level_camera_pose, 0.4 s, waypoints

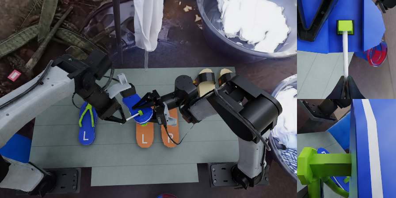R -21 654 160, -93 6 -35, -28 -74 61, 49. L -70 601 129, 58 71 -41, 41 -68 -61, 4. Camera 883, 2 95 31, 100 -2 0
R495664290407506465472426561049 L482650282558571459541432439004

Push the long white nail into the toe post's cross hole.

R495663290407506465472426561008 L486651285558571459541432439000
